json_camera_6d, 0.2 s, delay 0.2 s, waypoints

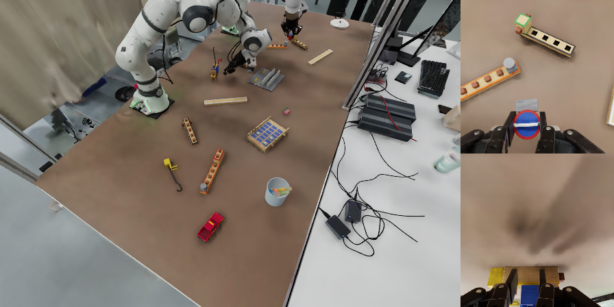R -29 -539 1369, -69 33 64, -14 81 -57, 31. L 408 -795 1406, 21 21 96, 88 39 -28, 32. Camera 850, -1 -58 -82
{"right": {"position": [-0.029, -0.539, 1.369], "rotation": [0.707, 0.487, 0.512, -0.139, 0.807, -0.574], "gripper": 0.031}, "left": {"position": [0.408, -0.795, 1.406], "rotation": [0.431, -0.897, 0.097, 0.877, 0.391, -0.278], "gripper": 0.032}}

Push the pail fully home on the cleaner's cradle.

{"right": {"position": [-0.057, -0.534, 1.386], "rotation": [0.710, 0.484, 0.512, -0.141, 0.810, -0.570], "gripper": 0.032}, "left": {"position": [0.339, -0.807, 1.393], "rotation": [0.486, -0.870, 0.083, 0.841, 0.439, -0.317], "gripper": 0.000}}
